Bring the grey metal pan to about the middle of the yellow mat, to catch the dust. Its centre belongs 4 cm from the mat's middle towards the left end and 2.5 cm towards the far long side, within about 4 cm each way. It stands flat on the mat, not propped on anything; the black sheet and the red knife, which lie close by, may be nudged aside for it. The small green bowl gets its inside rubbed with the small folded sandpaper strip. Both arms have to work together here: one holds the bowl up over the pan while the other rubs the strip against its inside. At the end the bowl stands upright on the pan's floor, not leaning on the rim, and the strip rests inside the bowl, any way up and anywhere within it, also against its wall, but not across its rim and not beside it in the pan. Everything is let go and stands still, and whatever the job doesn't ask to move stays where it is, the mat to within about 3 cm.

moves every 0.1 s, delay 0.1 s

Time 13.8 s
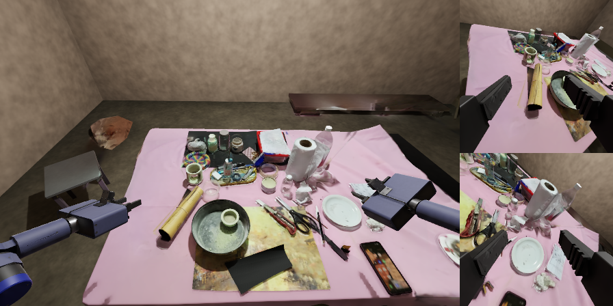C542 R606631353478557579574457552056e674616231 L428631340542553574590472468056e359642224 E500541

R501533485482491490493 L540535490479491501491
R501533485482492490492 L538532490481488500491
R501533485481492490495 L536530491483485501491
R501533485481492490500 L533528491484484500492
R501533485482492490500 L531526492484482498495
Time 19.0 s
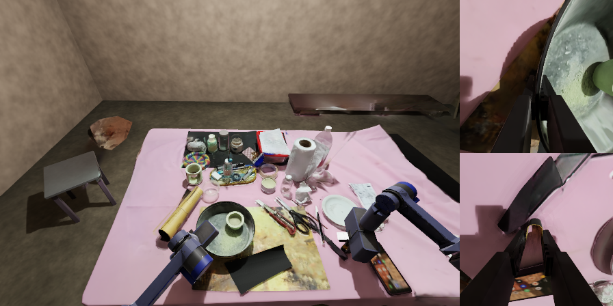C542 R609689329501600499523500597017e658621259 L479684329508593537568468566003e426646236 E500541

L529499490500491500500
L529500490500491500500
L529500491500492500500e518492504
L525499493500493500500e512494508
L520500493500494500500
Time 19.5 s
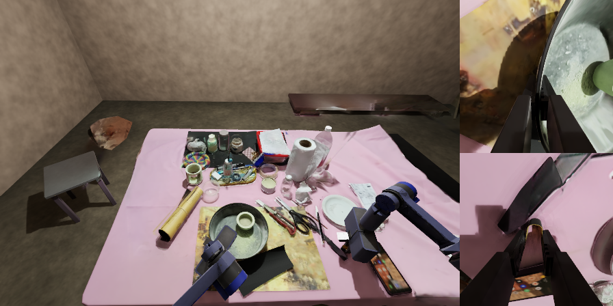C542 R609689329501600499523500597017e658621259 L492684325502593537557468576003e436643235 E500541

L514499495500496500500
L509499497500498500500
L504500499e497500508
Le495501508
hold
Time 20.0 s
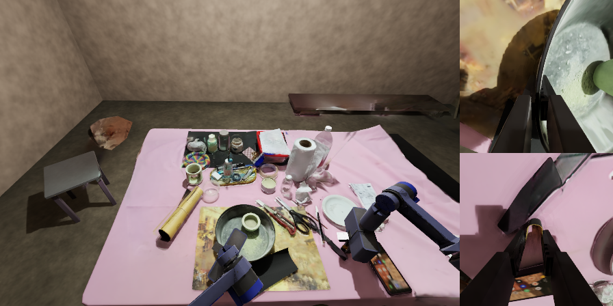C542 R609689329501600499523500597017e658621259 L499684322501593537553468579003e439641236 E500541

hold
hold
R500494500 L501500500500500500517
R500489500 L501500500500500500517
R499481500500502500500 L500500500500500500519
R496473501500504500500 L500500500500500500511e492501510
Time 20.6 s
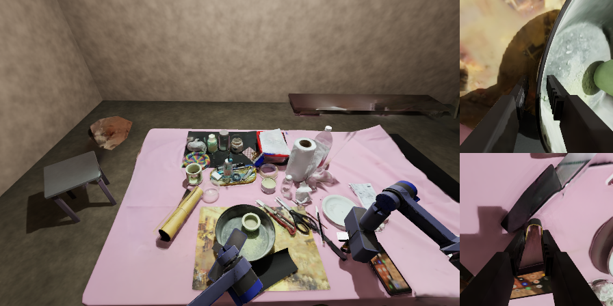C542 R607686329501600499523501597017e657621260 L498685322501593537553469579023e438641237 E500541

R489473504499509500500 L500492497e492501511
R482475505499514499500 L499485496
R475478507498518499500 L495480495501504501500
R471482508498521499500 L490477494503508503500
R469484508498522499500 L482484500506514505511
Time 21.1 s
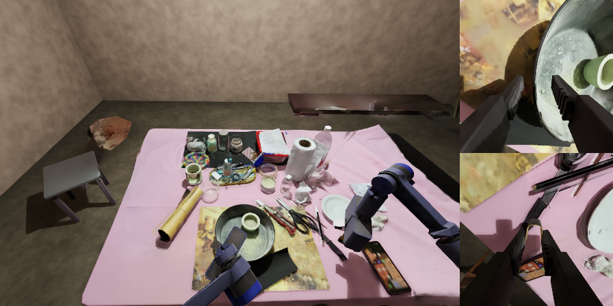C542 R598672331502600496552502586017e648622269 L496676321501592540559467574030e433643240 E500541

R469485508498522499500 L477491507508519506511e461512509
R469486508498522499500 L478495509510520506512e456511509
R469486508498522499500 L480496510511520507508
R470487508497522499500e472497521 L484497510511520507512
R469488508497522499500e474494520 L487499510511520507509
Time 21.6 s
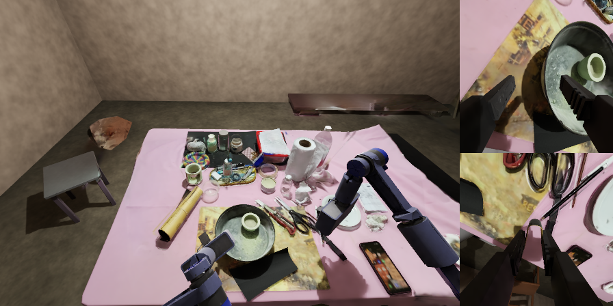C542 R583666335502600491581503558017e631626278 L486672325506584553583466544052e417647242 E500541

R470488508498521498500 L493500511512519507514
R469489508498521498500 L499501511513519508510
R469491508498522499500 L508502512513518508514
R469492507498522499500e474494513 L515503513514517508510
R470492507498522499500e477492513 L526505514515516510508e497496511
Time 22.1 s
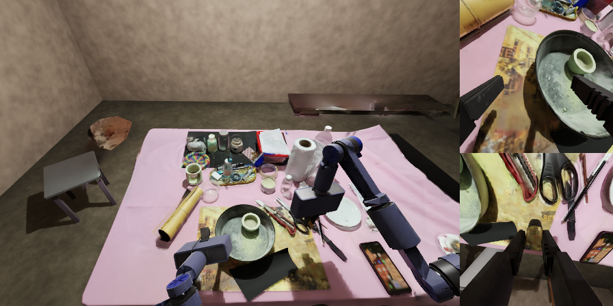C542 R567660338501599486598502517017e615624286 L487671332518570569596473502076e401647247 E500541

R471493508498522499500 L535508514516514510500e509496512
R472494507498521499500 L546509513515511509500
R473495506498519499500 L552511513514509510500
R481497505498513499500e488493507 L545511516510506507500
R488498503499508500500e498493506 L534514518506504505500
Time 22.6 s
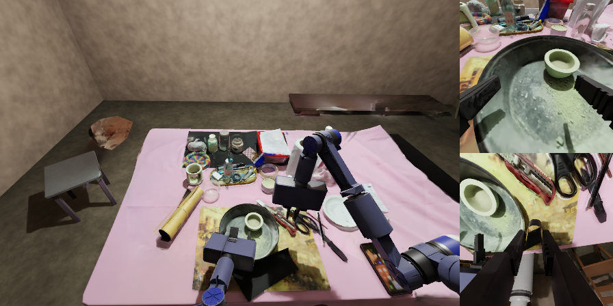C542 R552657342497598483598499478017e601622290 L510675340523553582597495476082e409644254 E500541

R495498501500504500500 L519511515503502503500
L506509511e510497502
L501505506e504500499
Re504497502 L500503500
Re504497502 L499503499
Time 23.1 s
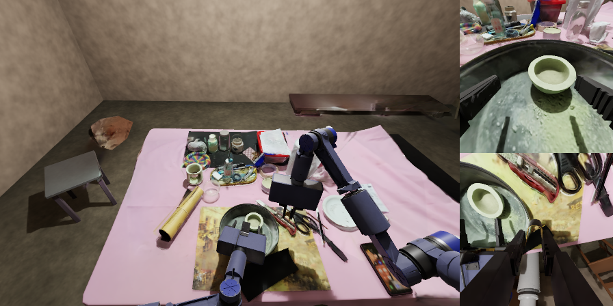C542 R550657342496598483596499473017e601620292 L517677347523549584596500474082e417641258 E500541

L499503500
L499502500
hold
hold
hold
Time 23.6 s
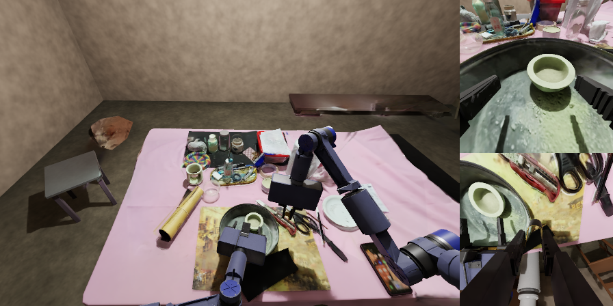C542 R550657342496598483596499473017e601620292 L517678347523550584596500473082e417641258 E500541

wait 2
L502499499500502500500
L503497498500505500500
L505498498500508500500
L506500498500510500500
L505502498500508500500
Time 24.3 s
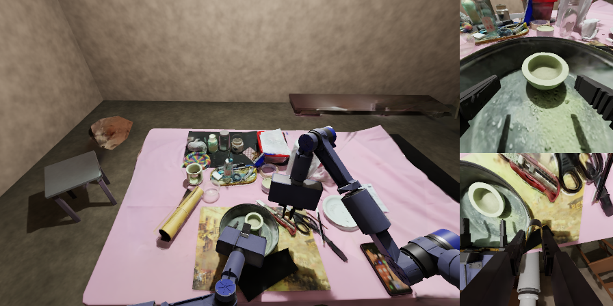C542 R550657342496598483596499473017e601619292 L519678345530550581594500465082e414641259 E500541

L503503499500506500500
L502502500500503500500
hold
hold
hold
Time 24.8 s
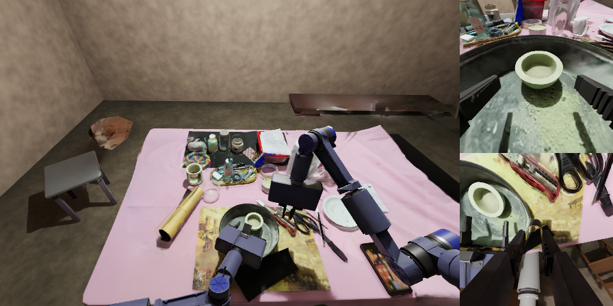C542 R550657342496598483596499473017e601619292 L520679345536550579591500458082e411641261 E500541

L502501503
L504503507
L507505513500501500500
L509507517
L508508516
L507508514
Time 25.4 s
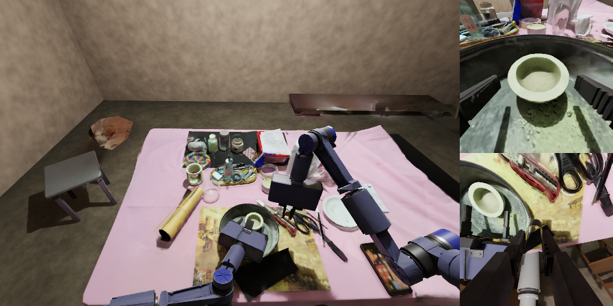C542 R550657342496598483596499473017e601619292 L523682352537550578590500457082e414639263 E500541

L505506510
L504503507
L502501504500500500460
L501500501500500500460
L500500500500500500460
